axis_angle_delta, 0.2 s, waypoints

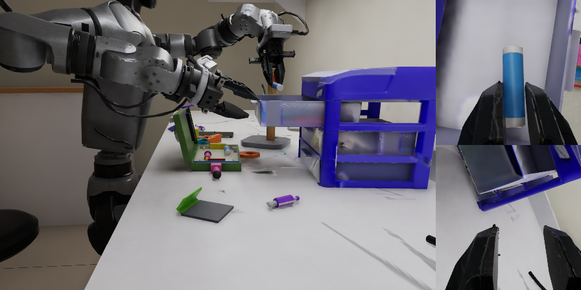R 220 -240 156, 92 16 -36, 39 -44 81, 31. L 321 -80 192, -2 -59 -80, -100 1 2, 14. Camera 85 -795 208, 14 97 -21, 99 -14 0

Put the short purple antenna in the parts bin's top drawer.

right position: 0.4 -2.3 -2.1; rotation: 0.50 0.70 -0.52 10.9; gripper: 3.2
left position: 0.7 0.4 -3.0; rotation: 0.38 -0.51 0.77 1.5; gripper: 0.0
